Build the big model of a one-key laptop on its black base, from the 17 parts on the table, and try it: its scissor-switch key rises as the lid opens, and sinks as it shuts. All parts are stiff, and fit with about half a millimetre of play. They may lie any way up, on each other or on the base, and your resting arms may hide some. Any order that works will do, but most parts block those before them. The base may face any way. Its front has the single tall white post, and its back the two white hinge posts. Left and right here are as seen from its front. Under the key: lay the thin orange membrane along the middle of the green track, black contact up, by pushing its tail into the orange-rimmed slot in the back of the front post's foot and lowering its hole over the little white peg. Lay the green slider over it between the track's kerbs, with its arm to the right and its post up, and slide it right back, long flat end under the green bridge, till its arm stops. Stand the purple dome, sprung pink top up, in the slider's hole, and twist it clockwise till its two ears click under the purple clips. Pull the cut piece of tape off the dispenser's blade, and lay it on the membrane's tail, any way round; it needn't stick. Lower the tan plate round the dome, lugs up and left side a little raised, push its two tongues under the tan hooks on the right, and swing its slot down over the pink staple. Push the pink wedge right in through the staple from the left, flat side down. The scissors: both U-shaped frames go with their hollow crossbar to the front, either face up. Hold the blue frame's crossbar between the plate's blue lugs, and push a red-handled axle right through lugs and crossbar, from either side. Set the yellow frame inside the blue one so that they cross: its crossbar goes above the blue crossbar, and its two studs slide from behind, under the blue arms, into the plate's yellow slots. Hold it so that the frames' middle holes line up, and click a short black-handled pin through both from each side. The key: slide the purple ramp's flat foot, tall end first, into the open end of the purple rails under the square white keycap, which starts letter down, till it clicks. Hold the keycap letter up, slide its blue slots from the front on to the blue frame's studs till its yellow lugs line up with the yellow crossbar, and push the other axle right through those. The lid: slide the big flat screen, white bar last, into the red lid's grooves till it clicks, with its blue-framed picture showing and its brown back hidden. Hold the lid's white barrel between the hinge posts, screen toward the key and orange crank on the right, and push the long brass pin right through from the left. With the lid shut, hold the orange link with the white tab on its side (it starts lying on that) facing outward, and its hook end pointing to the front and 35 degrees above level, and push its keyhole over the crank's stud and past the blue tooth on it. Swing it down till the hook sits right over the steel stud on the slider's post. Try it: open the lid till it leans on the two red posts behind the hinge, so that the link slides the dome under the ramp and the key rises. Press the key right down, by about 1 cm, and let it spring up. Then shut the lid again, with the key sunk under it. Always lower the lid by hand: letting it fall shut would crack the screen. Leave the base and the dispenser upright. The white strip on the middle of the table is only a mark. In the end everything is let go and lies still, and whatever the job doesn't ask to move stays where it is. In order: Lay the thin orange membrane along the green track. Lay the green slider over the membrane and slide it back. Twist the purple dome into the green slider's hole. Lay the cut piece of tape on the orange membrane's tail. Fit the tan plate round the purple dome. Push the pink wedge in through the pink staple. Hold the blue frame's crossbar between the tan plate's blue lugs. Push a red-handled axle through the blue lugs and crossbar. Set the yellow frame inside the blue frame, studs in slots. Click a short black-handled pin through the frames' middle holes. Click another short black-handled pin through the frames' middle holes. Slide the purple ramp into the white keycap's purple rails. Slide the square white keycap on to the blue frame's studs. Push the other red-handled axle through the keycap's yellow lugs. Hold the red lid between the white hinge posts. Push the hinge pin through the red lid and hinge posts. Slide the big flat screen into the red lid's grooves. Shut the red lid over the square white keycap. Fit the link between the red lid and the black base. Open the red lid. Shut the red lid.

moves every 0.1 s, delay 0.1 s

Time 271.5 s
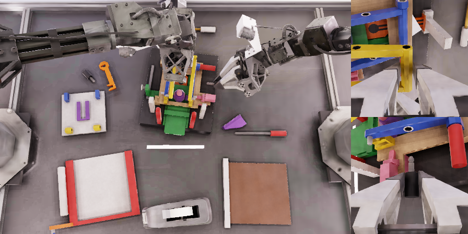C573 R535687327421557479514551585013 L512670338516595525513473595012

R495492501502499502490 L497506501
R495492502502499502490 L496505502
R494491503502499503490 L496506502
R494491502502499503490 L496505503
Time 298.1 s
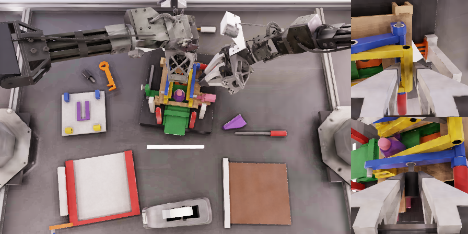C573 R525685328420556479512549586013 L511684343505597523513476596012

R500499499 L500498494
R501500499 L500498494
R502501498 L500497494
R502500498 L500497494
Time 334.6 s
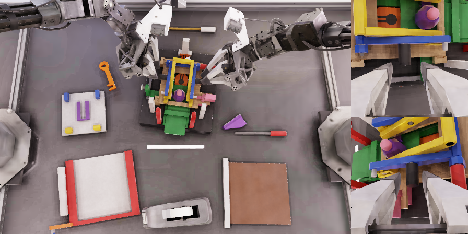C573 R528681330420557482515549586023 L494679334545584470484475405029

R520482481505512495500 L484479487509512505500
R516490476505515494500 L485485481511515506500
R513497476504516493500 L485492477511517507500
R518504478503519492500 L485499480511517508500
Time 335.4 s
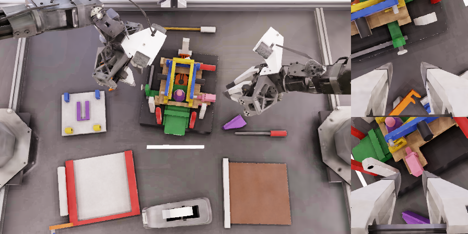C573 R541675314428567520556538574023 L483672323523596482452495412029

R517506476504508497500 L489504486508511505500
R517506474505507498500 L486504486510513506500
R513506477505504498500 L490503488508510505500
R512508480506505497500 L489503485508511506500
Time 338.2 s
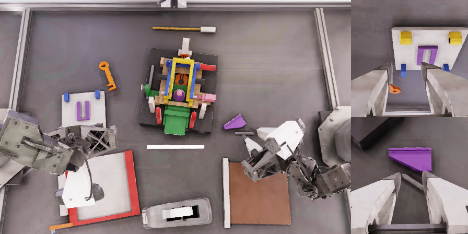C573 R553690294453559566581501558023 L457680295497591542401501490029

L499506501
L499505501
L499505501
L500506501
L500505501
L499505501
L499505501
L500505501
L500505501
L499505501
L500505501
L500506501
L500505502
L499505501
L499505501
L500506501
R497504504500500500538 L498515506502500503500
R493507508500501500538 L498525512503500504500
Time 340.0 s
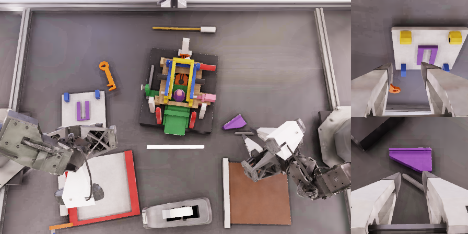C573 R552690294452558565581501559036 L457681295497591542400501490029

R491509512499501500525 L497532516503499503500
R491508512499502500506 L497532518502499503500
R493506509 L498526515
R494506509 L497523512
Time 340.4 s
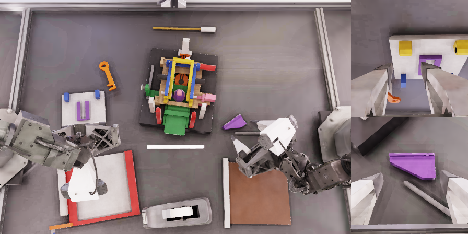C573 R549693297453559566581501558060 L457690299495590543400500490029

R494507509 L497521510
R494506510 L496519509
R496504508 L496514508
R497503506 L497512507
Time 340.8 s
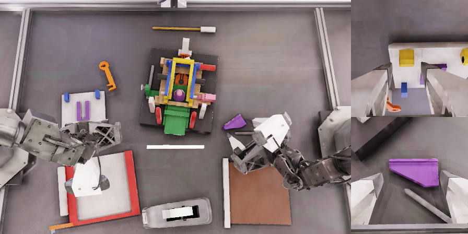C573 R548695300453559566581501558060 L457694301496590543400500490029

R496503505 L496513507
R497504506 L496514507
R496504507 L497513506
R498502506 L496511505
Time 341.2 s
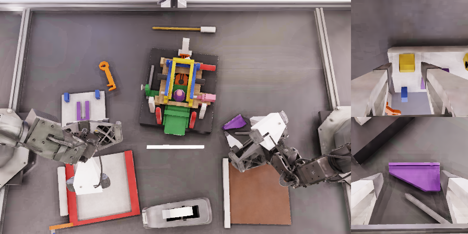C573 R546696301452559565581501559060 L457696302496590543400500490029

R499500504 L497508505
R501500502 L497506503501499502500
R502500501 L498504501500500501500
R502500501 L498504501
L497504501
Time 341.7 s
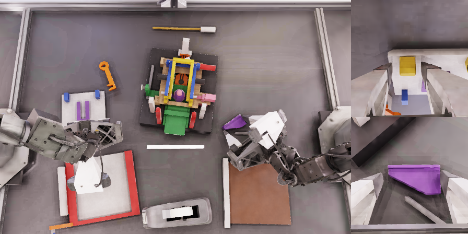C573 R546696301452559566581501558060 L457697302496590543400500490029

R502500501 L498504502
R502500502 L497504502
L497504502
L497504502
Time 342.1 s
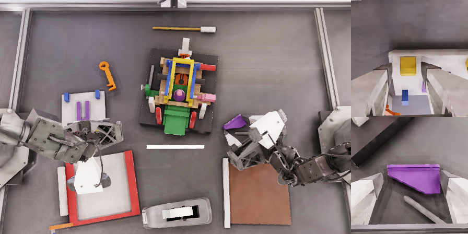C573 R546696301453559566582501558060 L457697302496590543400501490029

R501500502 L497504502
L497504502
L497504502
R501500502 L497504502
L497504503
L498504502
L498503502
L498504502
R502501501 L498504502
L498503502
L497504503
L498504502
R501501503 L497506505502500502500
R503503507501501499500 L494508508503499503500
R499505508 L494508507503500503500
R495505506500500500500 L494507505502499503500
R495504503 L496506504
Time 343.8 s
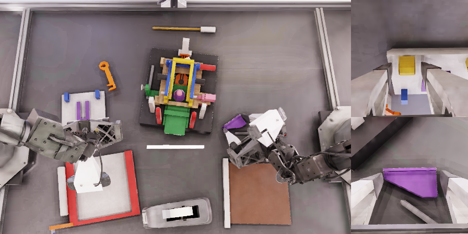C573 R546697304454559566582501557060 L457697303496590544400500491029

R494504502 L496506504
R494504504 L497506503
R494504504 L496506503
R494504504 L497505502
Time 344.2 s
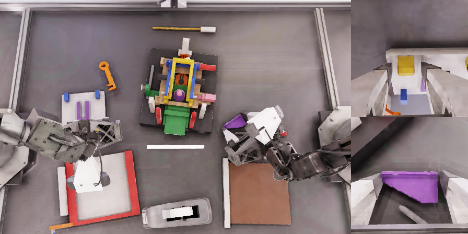C573 R545699305453559566582501557060 L457697303496590544400500490029

R493504504 L498504501500500502500
R494504503 L498504500
R495502501 L499503501
R496501499 L498503502
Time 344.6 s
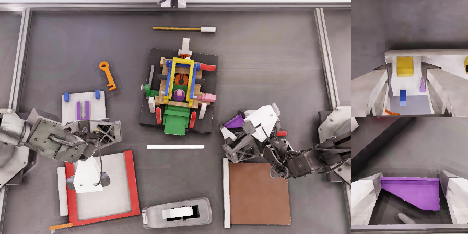C573 R544700306453559566582501557060 L456698303495590543400500490029

R498500498 L499503502
R499500498 L499504502
R498500498 L498503502
L499503502
R499500498 L499503502
L499503502
L498503502
L499503502
L499503502
L499503502
L499503502
L499503502
L499503502
L499502501
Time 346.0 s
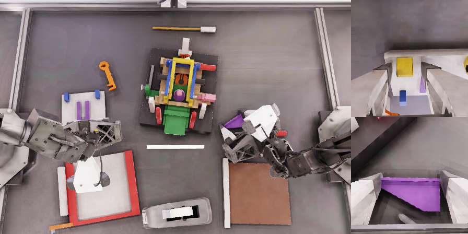C573 R544700306453559566582501557060 L456698303495590544400499491029

L499502501
R498500498 L499503500
L500502501
L499502501
L499502501
L499502501
L500502501
L500502500
L499502501
R500500501501500499483 L499502501500500501477
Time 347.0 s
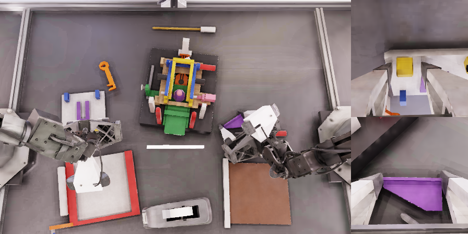C573 R544700306453559566582502557060 L456698303495590544400499491029

R500500501501500500483 L500502500500500500477
R501500501500500500488 L498502500500499501488
R501500501500500500488 L499502500500499501491
R501500501500500500488 L498502500500499501491
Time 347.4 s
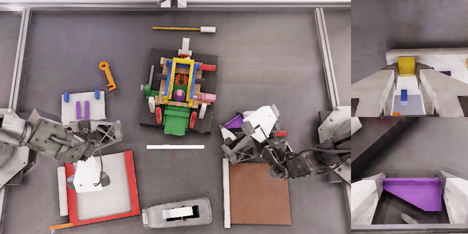C573 R544700306453558566582501557056 L456698303495590544400499491016

L499502500500500500491
R502501501 L499502500
R502500501 L499502500
R502500501 L498502500
R502500501 L498502500
R502500502
L499502500
L499502500
L499502499
L498502500
R502500501 L499502500
L498502500
L498502499
R502500502 L498502500
R502500501 L498503500
R501491500 L499491499
R502482499 L500480499
R502474501500497499490 L501464499
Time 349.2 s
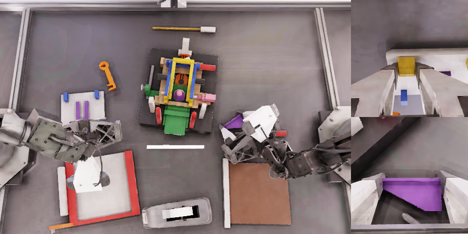C573 R544697306453559566582501557056 L455696303494590544400498491016

R504473504500495498490 L505453498
R505481505500491498490 L506451496
R504489506500489498490 L507452494
R503494505501486498490 L507453494
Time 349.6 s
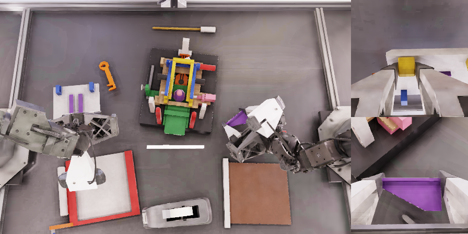C573 R544690306447560560575501566056 L456681303493590544401498490016

R502497504501490498490 L506468494
R503497504501487497490 L506468495500506498490
R503496504501483497490 L507463494500510498490
R503497505501487497490 L507468494500509498490
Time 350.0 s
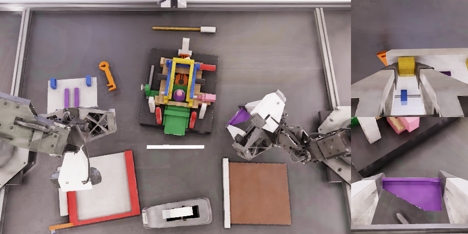C573 R545689306439562550563499578056 L457670302496590544400498495016

R505497506502485496490 L508469494500512498490
R504496504503481495490 L509466493501518499490
R506496506504479494490 L512463491501522498490
R507497507506479493490 L513464489500522498490
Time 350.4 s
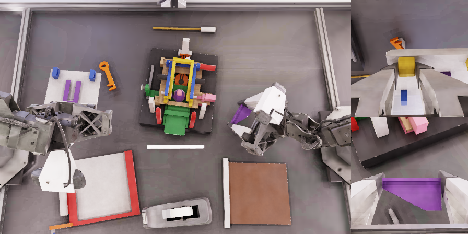C573 R546688307433564538546495589056 L459659300504590544401497514016

R506499504507478491490 L516468486500522498490
R506502500507478490490 L518470484500522497490
R505501501508479489490 L522475480500522497490
R505501504509479489490 L525477477499523498490
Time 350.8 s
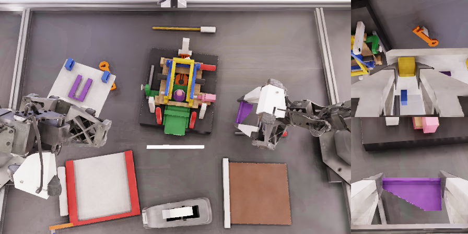C573 R548687308432569524519485597056 L464651296515590541408497540016

R505502505509480489490 L529482473500523498490
R504502505510482489490 L531486471500522498490
R501500506510482489490 L534492469500522498490
R498498507511482489490 L534496468500523498490
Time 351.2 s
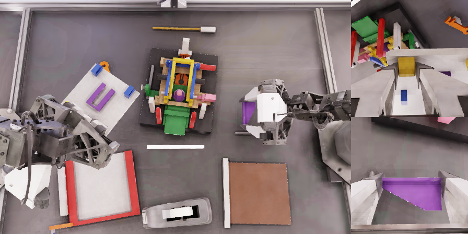C573 R551689308438577516492473596056 L473647287526590535423498563016

R498497508511483489490 L534501469499523498490
R497497509511484489490 L532505469499523498490
R497498508511484489490 L528510474499522498490
R496498507512484490490 L525514477500522499490
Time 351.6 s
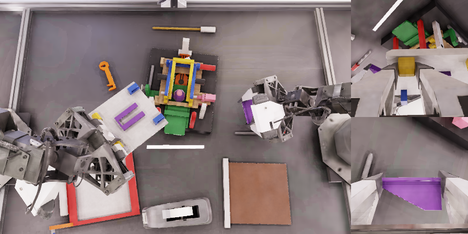C573 R552689310447584514467465588056 L483650278535590526443498582016

R497500506511485490490 L520517482500522498490
R496499506511486490490 L517521485500522499490
R495499505511486490490 L513525488499522499490
R495500504511485489490 L511529492499521499490
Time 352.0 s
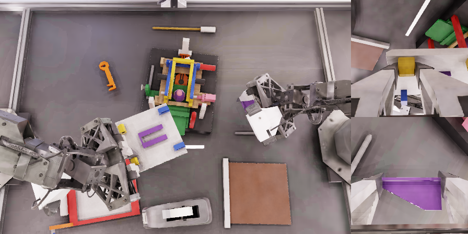C573 R553690312457589517447460575056 L489657272541590515469498595016

R496501504511485489490 L508533494500520499490
R497501504511485489490 L507536495500520499490
R496500503511485489490 L505540495499517500490
R496500503511485490490 L505541496499513499490
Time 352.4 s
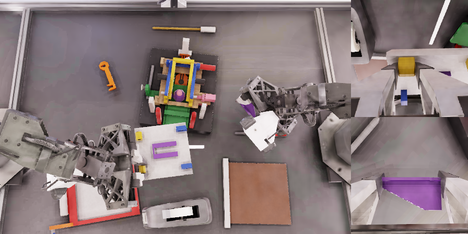C573 R553691313467592522429461559056 L491669271544590504493499600016

R495499502508489493490 L504530497499508499490
R496500502507490494490 L504531496500504500490
R496500501507490494490 L504532495
R495499501507491494490 L503532494
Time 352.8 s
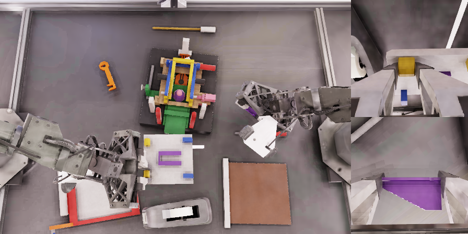C573 R554692314473593526419463545056 L492681270544590501500499600016

R495499501506493496490 L501526493
R495499501506492495490 L501520494
R496500502507491494490 L501517494
R496500501507491494490 L501514495
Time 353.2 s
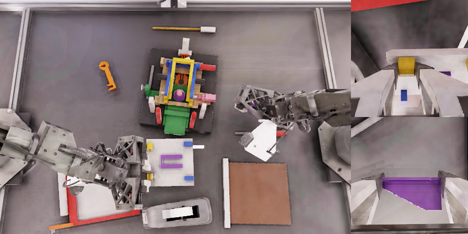C573 R554692315477592531412467535056 L493689269544590502499499600016

R496500501505493495490 L500510495
R496499501507490494490 L500506497
R497500502510488491490 L500501498
R496500502513485489490 L501499497
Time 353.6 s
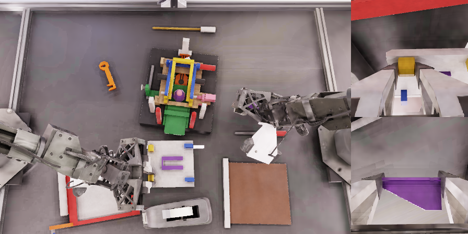C573 R555693315482591537407472522056 L493691269544590502499499600016

R497501502514484489490 L500500497
R497501502514484489490 L500500497
R497501502513485489490 L500500497
R497501502514485488490 L500499497
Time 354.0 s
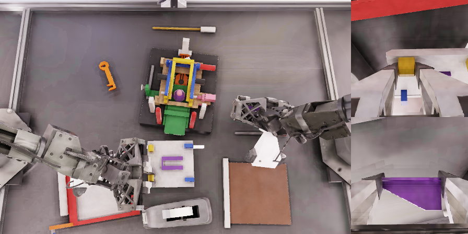C573 R555694316487587548401484501056 L493691269544590502499499600016

R498500502514485488490 L500499497
R498501502512486490490 L500500497
R499501502510489491490 L500500498
R499500502506494495490 L500500498
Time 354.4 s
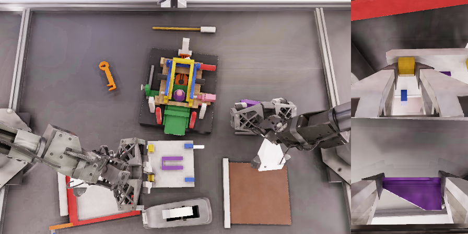C573 R555694317489580558401498485056 L493691269544590501500499600016

R499499501503497498490 L499501498
L500499497
L500500497
L500500497
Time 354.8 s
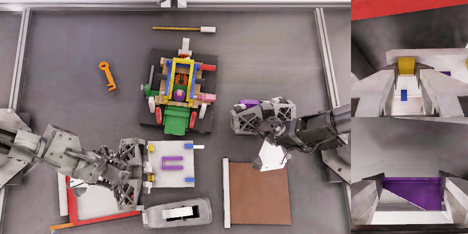C573 R555694317489579560402499482056 L494691269544590501500499600016

L500499498
L500500497
L500500497
L500500498
L500499498
L500500498
L500499497
L500500497
L500500498
L499500497
L499500498
L500500497
R500506500501500499490 L500505497499501499490
R501511500 L500510499
R501510500502501500490 L499512499
R502509500 L500510500
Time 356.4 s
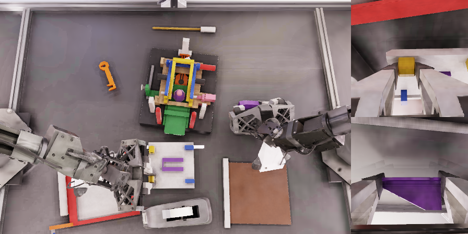C573 R555696317490578561402501482056 L494694269545589500501499600016

R502508500 L499509501
R502508500501500500490 L499510502
R503506500 L500507502
R503506500 L500506502
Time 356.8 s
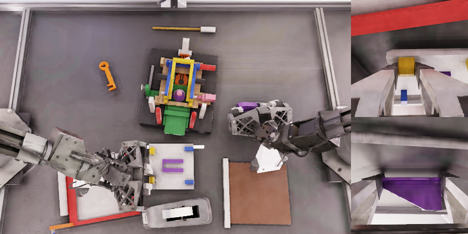C573 R554698317489577562402501482056 L494697268545589500501499600016

R503506501 L500506502
R504505501 L500505502
R504504500 L499503502
R503501501 L499502501
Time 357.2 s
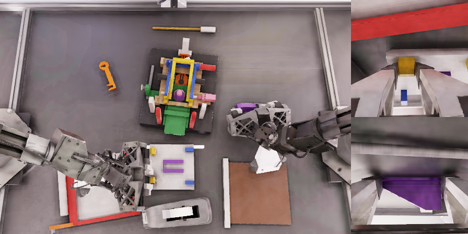C573 R554700317489577563402501481056 L494698268545589500501499600016

R503500501500501501490 L500500500499500500490
R503500501
R503501501
R503501501
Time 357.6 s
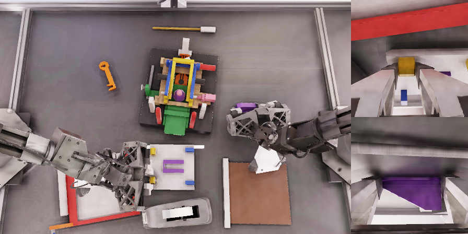C573 R554699317488577563402500481056 L494698268545589499502500600016

R504501501
R504501500
R504501501
R504501501
R504501501
R505501501
R505501501
R505501501
R505501501
R504501501
R504501501500501499514
R504501501500501499506
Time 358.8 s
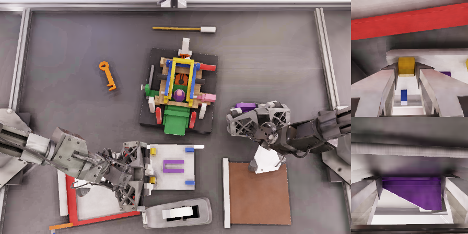C573 R553699317488577563402500482056 L494698268545589499501500600016

R504501501500501499505
R503501500
R503501500
R503501500
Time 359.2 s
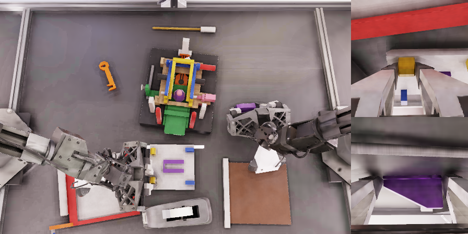C573 R554700317489577563402500482060 L494698268545589499501500600016

R502501500
R503501501
R502500501
R503501501
R503501501
R502501501
R502501501
R502500501
R502500501
R502500501
R503501500
R503501501
R502500500
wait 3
R503495495
R503488490
R501479486
R501474485499500501500
R500478491495507505500
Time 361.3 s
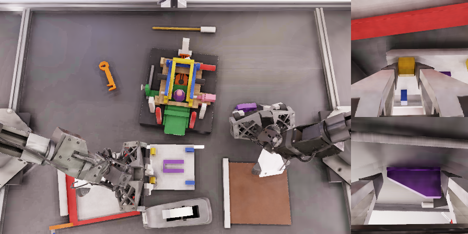C573 R556694313490577563402502482060 L494698268545589499501500600016

R498485497491513508500
R497490500488517510500
R497491502487518510500
R496490502487517511500
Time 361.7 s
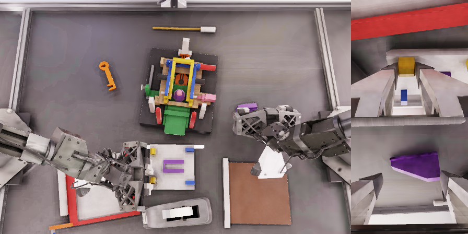C573 R557691312493584554400492499060 L494698268545589499501500600016

R495490501488517511500
R495489501488517511500
R495488502488518511500
R494487502487518511500
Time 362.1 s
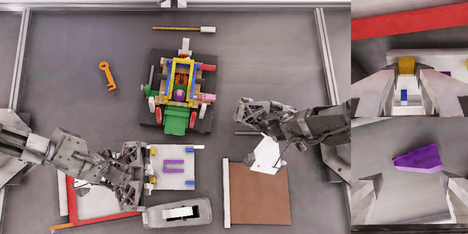C573 R557688312494590544404484521060 L494698268545589499501500600016

R494487503487518511500
R494487502487517511500
R494486502488517511500
R494487503488518511500
